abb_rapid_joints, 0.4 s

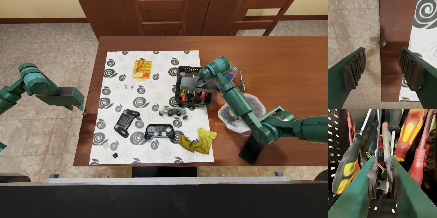R joints -70 96 76 -78 -12 82 39, 506 -163 55, 34 -5 -94, -14 -99 0, 14. L joints 65 57 -54 -97 -42 98 -49, 385 438 91, 1 0 -100, -1 -100 0, 46. Torso joints 33. Base. Head 0 66. Camera 64 3 800, 40 0 -92, -1 -100 0
T_ROB_R: MoveAbsJ [-70.3,95.6,75.9,-77.9,-12.2,81.9,38.6], vmax, fine, tool0;
T_ROB_R: g_MoveTo 14.0;
T_ROB_L: MoveAbsJ [64.5,56.9,-54.1,-97.4,-41.6,98.2,-49.4], vmax, fine, tool0;
T_ROB_L: g_MoveTo 46.1;
Set_torso [33.2];
Set_base [0.0,0.0,0.0];
Set_head [-0.1,65.9];

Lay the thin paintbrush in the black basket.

T_ROB_R: MoveAbsJ [-68.6,95.6,76.2,-85.3,-11.2,91.9,36.4], vmax, fine, tool0;
T_ROB_R: g_MoveTo 48.0;
T_ROB_L: MoveAbsJ [64.2,56.8,-53.8,-97.3,-42.0,98.1,-47.3], vmax, fine, tool0;
